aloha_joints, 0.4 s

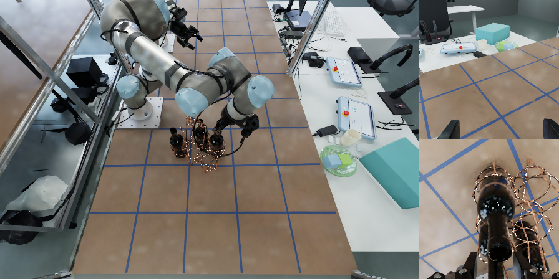R joints 47 -70 74 -71 -95 -12, 465 -643 266, -36 21 -91, -49 -87 -1, 43. L joints -137 -98 -131 23 105 -8, 366 -99 289, 79 -45 -43, -50 -87 0, 88. Camera 441 -1060 896, -1 49 -87, 100 0 -1
[-2.393, -1.704, -2.291, 0.404, 1.825, -0.136, 1.00, 0.818, -1.219, 1.288, -1.238, -1.650, -0.213, 0.49]

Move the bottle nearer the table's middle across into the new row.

[-2.393, -1.704, -2.291, 0.404, 1.825, -0.136, 1.00, 0.818, -1.223, 1.197, -1.144, -1.650, -0.213, 0.49]
